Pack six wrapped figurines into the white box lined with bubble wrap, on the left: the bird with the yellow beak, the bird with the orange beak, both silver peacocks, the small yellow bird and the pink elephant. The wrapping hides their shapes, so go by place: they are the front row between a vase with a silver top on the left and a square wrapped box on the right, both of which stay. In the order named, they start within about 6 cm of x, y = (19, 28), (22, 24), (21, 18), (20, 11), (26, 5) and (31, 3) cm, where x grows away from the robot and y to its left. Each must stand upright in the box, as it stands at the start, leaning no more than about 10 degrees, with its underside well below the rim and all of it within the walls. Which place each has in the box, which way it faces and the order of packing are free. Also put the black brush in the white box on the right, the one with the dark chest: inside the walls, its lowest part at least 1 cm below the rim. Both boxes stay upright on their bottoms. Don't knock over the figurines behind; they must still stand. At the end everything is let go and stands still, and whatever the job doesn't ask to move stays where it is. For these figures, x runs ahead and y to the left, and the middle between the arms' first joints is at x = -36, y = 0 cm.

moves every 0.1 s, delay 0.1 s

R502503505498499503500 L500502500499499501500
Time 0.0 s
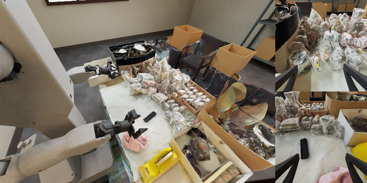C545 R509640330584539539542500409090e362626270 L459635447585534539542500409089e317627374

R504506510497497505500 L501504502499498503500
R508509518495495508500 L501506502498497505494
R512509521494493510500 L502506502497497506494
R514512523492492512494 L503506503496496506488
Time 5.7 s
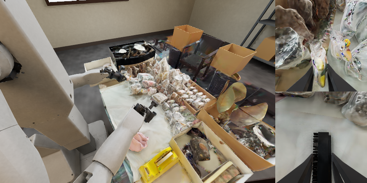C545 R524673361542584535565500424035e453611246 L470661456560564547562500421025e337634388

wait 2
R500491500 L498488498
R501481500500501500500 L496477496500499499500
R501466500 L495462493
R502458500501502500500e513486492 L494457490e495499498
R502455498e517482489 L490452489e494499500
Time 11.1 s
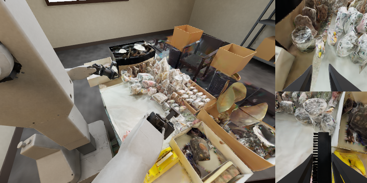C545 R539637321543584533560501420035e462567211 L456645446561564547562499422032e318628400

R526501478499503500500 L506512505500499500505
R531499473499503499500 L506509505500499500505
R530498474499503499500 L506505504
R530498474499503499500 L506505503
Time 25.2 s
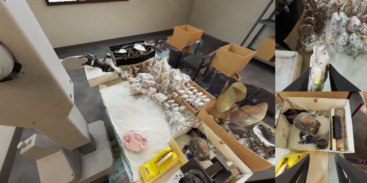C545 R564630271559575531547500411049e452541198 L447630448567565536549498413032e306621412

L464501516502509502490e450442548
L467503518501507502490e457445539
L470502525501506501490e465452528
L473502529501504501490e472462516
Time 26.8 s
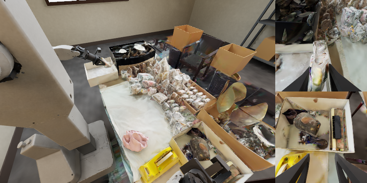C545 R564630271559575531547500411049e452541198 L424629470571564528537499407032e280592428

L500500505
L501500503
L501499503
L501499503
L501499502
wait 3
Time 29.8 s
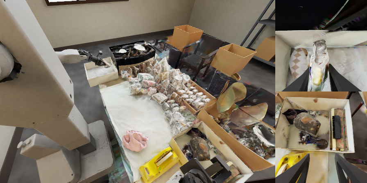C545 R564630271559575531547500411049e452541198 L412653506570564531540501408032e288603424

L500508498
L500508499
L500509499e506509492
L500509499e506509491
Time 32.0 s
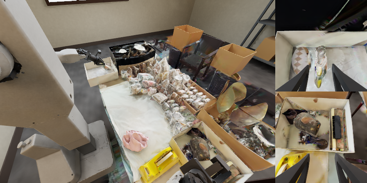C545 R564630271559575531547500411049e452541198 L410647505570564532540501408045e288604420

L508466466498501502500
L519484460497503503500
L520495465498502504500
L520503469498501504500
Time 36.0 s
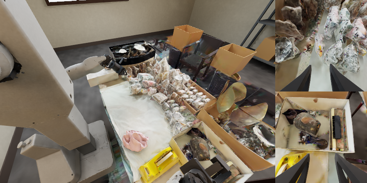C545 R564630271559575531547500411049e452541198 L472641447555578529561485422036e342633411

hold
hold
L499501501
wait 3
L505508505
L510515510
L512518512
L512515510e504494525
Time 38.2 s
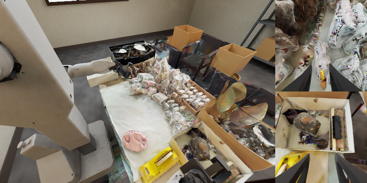C545 R564630271559575531547500411049e452541198 L483657454555579529561485422032e347629427

L500500500500500500488
L500500501500500500488
L500500499499500500494
L500500498500500500494
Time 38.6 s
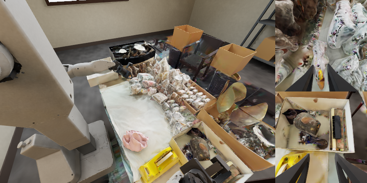C545 R564630271559575531547500411049e452541198 L483657454555579528561485422027e347629428

L499497500500500499494
L498494501500500500504
L496493502
L494492503
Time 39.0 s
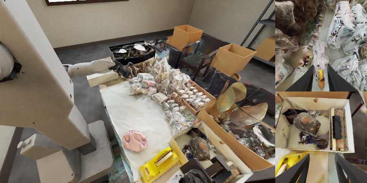C545 R564630271559575531547500411049e452541198 L483656455555579529561486422027e346629428

L493495504e491493514
L493497504e490492516
L493496507
L497495505
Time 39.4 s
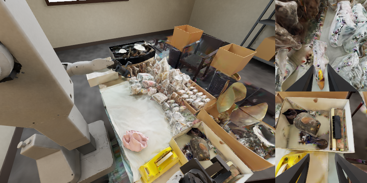C545 R564630271559575531547500411049e452541198 L481655455555579528561485422027e344627431

L499497500
hold
hold
hold
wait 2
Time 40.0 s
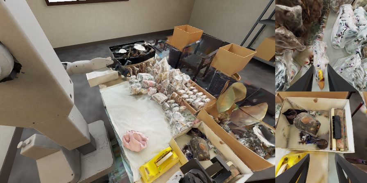C545 R564630271559575531547500411049e452541198 L480654457555579529561486422027e344627432

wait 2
L497487500500500499490
L494474499
L488460496500506500490
L483455495500510500490e482480534
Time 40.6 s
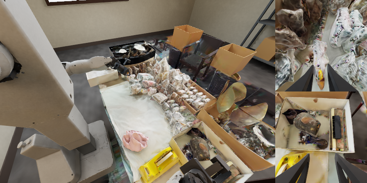C545 R564630271559575531547500411049e452541198 L478648456555579528561485422027e342626434

L475451496501516499490e468464553
L465450500502520500490e458450564
L458458502502519501490e451443562
L454464500501518501490e446435560
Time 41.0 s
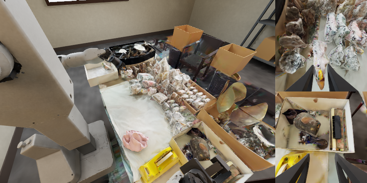C545 R564630271559575531547500411049e452541198 L471633455560578519548484414027e334617446

L451471499501518502490e442425559
L458479500501514502490e452428553
L454484503501512502490e449420549
L450489505501511501490e446413544
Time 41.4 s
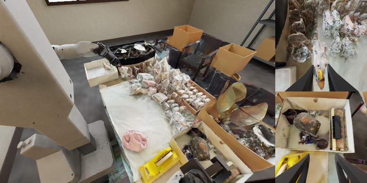C545 R564630271559575531547500411049e452541198 L461626455562578511536484408027e321603459

L445494508501510502490e443410535
L452499505501509502490e452417530
L450500509500509502490e450423519
L446500515501508502490e446433506
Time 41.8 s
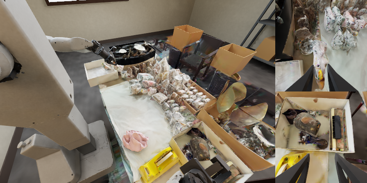C545 R564630271559575531547500411049e452541198 L452624458562578509532485407027e311589466

L442500521501508501490e441446491
L447501519500507501490e446458485
L445501527500506502490e445467477
L443502536500505502490e446474470
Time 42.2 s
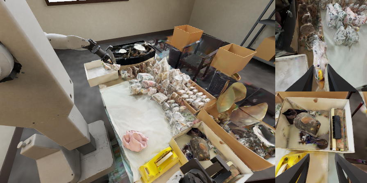C545 R564630271559575531547500411049e452541198 L444623462563577507529485405027e301580465

L441502544500504502490e447481465
L446505541500502503490e454488465
L448507547500500503490e460493466
L452509552500497503490e468497470
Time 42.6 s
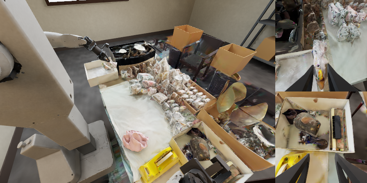C545 R564630271559575531547500411049e452541198 L435621469564576504524485404027e292576460

L460509551500495503490e478500476
L475510533499496503490
L486513522498498501490
L489512525e499505494
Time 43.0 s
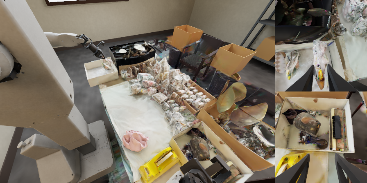C545 R564630271559575531547500411049e452541198 L422624485561579507529486405027e284575452

L486515534501497501490e499509493
L490525523501496501490
L496532510
L499527502
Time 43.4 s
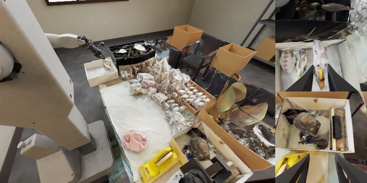C545 R564630271559575531547500411049e452541198 L418632493562578508530486406027e284577451

L499522505e504514494
L502520508e506516494
L503512505
L500514503
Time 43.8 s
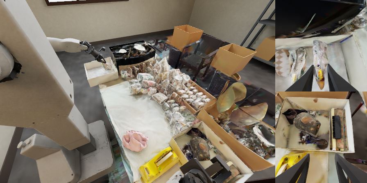C545 R564630271559575531547500411049e452541198 L418642493561579508530487405027e285581450

L500515504
L500517503
L500509503e503509496
L501505504e503510495
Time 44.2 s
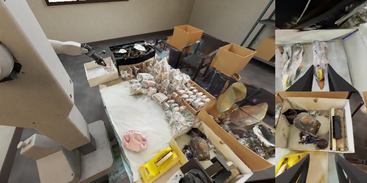C545 R564630271559575531547500411049e452541198 L417648493561579507530486406027e286582449

L502505505
L501508503
L500509503
L501507503
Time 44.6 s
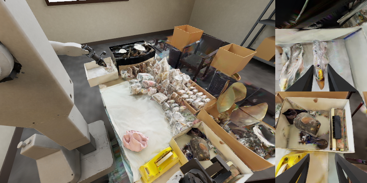C545 R564630271559575531547500411049e452541198 L418651493561579508530486406027e287584448

L501506504
L501505503
L500503503500500500515
L500501503500500500515
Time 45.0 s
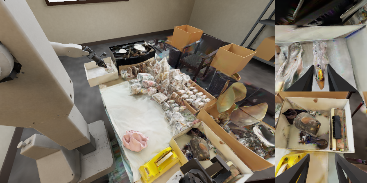C545 R564630271559575531547500411049e452541198 L418653493561579508530486406028e287585448

L500499504500500500512e501505497
L500500504e501505497
L500500504
L499502501
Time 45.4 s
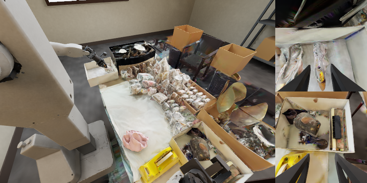C545 R564630271559575531547500411049e452541198 L419653494562578507529486406039e287586448

hold
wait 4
L495487498
L491473496
L492460486501504499505
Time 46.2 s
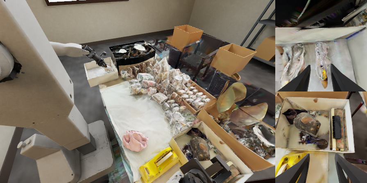C545 R564630271559575531547500411049e452541198 L417650495561579509530487406039e287585447

L493460473500508500505
L503476464502514501511e492489500
L513493462503517501509e502493509
L513501475502512500506
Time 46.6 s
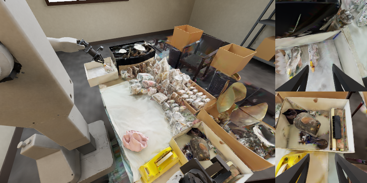C545 R564630271559575531547500411049e452541198 L416637486562578503518489402048e282580446

L518497480503512500509
L523497477505515500508
L520499476503514500505e513500515
L522497477503513499509e515505513
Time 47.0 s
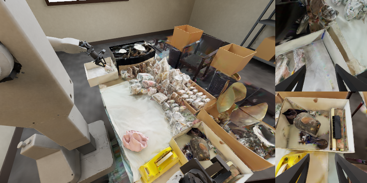C545 R564630271559575531547500411049e452541198 L422639478561579496504492400057e285578451

L526498478503512499509
L527500474503513500505
L531495478504513499507
L534494480504511498507
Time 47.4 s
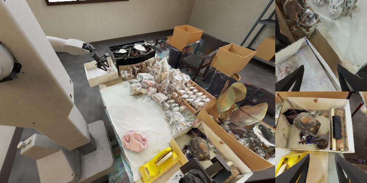C545 R564630271559575531547500411049e452541198 L431641465559580485484494402066e293578459

L535497479503510499505
L526496487503507499500
L530495490503506499500e530496523
L534497488503505500500e535501522
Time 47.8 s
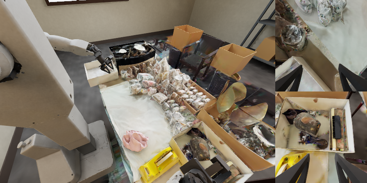C545 R564630271559575531547500411049e452541198 L441641457557580481472496404071e302578467

L539498486503505500500e540510518
L534497488502504499500e534509514
L541498487502503500500e540518510
L546499485502503500500e545526506
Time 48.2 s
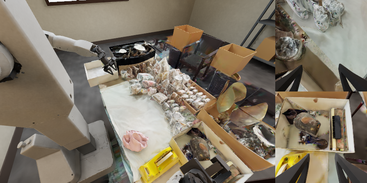C545 R564630271559575531547500411049e452541198 L448642453556580479468498405071e311580472

L552499485e550531503
L549499485e547528502
L549500483e547528501
L547499485e546524502
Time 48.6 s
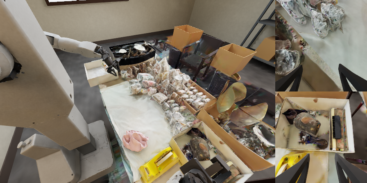C545 R564630271559575531547500411049e452541198 L455643450555581479467498406071e318584473

L543498488e543519502
L538497490501500499500e538514503
L531496492e531509504
L523495495e524504505
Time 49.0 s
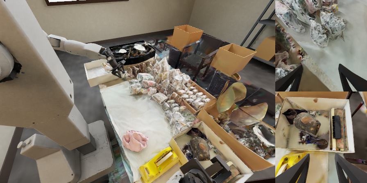C545 R564630271559575531547500411049e452541198 L465645446555581480466499406071e329590473

L516494498
L510497501
L507501499
L507501495500500501500e511495507
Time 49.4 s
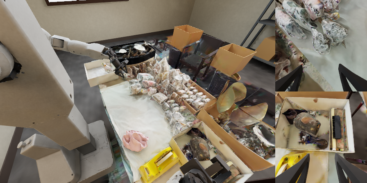C545 R564630271559575531547500411049e452541198 L472643445555581480467500406071e335591474

L506500496e510490510
L505495501
L504493510
L500498506
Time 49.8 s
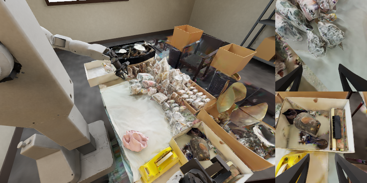C545 R564630271559575531547500411049e452541198 L474644443554581479466498406071e339590476

L498501501
hold
hold
L505508499500499500506
L510516497500498500506
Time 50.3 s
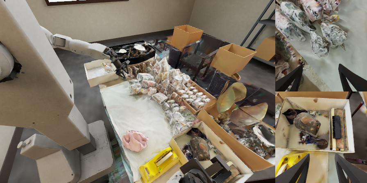C545 R564630271559575531547500411049e452541198 L475644444555581480467499406072e339590476

L513519495
L514515491499498499500e515508497
L513511494e514501501
L512508498
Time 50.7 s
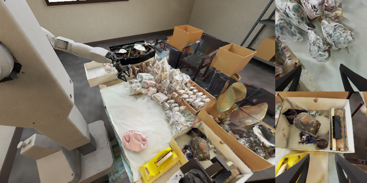C545 R564630271559575531547500411049e452541198 L478652441555582482469499405075e342594474

L513506503
L513508499
L511511494e513502500
L510512493e514500501
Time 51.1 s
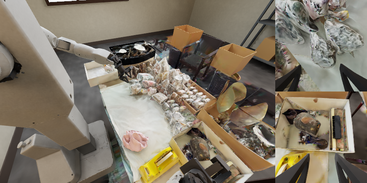C545 R564630271559575531547500411049e452541198 L481655443555582483470500404075e345595474

L512508498
L514504502
L510503498
L505502496499501500493
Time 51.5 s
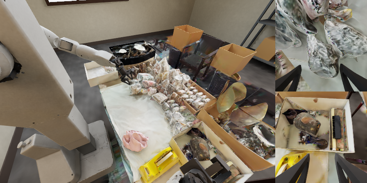C545 R564630271559575531547500411049e452541198 L484660441555582482470500405075e350595474

L502501497499501500493e504497503
L503499501500500500486e503496503
L503496501500500499486
L502497502500499499486
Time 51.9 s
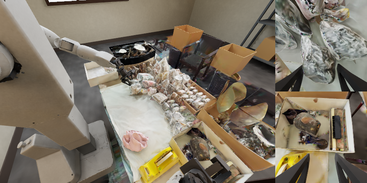C545 R564630271559575531547500411049e452541198 L485661439555582481469499405062e351596474

L499500500500500500486
L500500499500500500493
L500500499500500500493
L497497501500500500493
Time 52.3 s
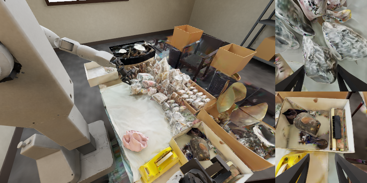C545 R564630271559575531547500411049e452541198 L485661440555581482469499405060e351595474

L495493502
L493490503
L493489504
L495494501e498489508
